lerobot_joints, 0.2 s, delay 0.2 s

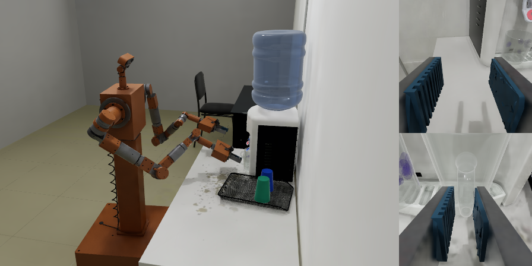R joints 141 -102 -128 -73 -22 72 45, 665 -34 77, 90 -5 -42, -6 -100 0, 14. L joints -97 -80 128 -131 21 63 -29, 572 243 151, 93 -24 -27, -25 -97 0, 37. Torso joints 0. Base. Camera 641 -1914 922, -10 93 -34, 99 11 0
{"right_j1.pos": 140.6, "right_j2.pos": -102.5, "right_j3.pos": -128.3, "right_j4.pos": -72.8, "right_j5.pos": -22.0, "right_j6.pos": 72.0, "right_j7.pos": 45.4, "right_grip.pos": 16, "left_j1.pos": -96.9, "left_j2.pos": -80.4, "left_j3.pos": 128.5, "left_j4.pos": -130.8, "left_j5.pos": 21.2, "left_j6.pos": 62.9, "left_j7.pos": -28.6, "left_grip.pos": 42, "t1.pos": 0.0, "forward.pos": 0.0, "left.pos": 0.0, "turn_left.pos": 0.0}

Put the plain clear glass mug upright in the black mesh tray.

{"right_j1.pos": 140.9, "right_j2.pos": -102.5, "right_j3.pos": -128.1, "right_j4.pos": -73.1, "right_j5.pos": -21.6, "right_j6.pos": 72.8, "right_j7.pos": 45.0, "right_grip.pos": 0, "left_j1.pos": -96.9, "left_j2.pos": -80.4, "left_j3.pos": 128.5, "left_j4.pos": -130.8, "left_j5.pos": 21.2, "left_j6.pos": 62.9, "left_j7.pos": -28.6, "left_grip.pos": 40, "t1.pos": 0.0, "forward.pos": 0.0, "left.pos": 0.0, "turn_left.pos": 0.0}
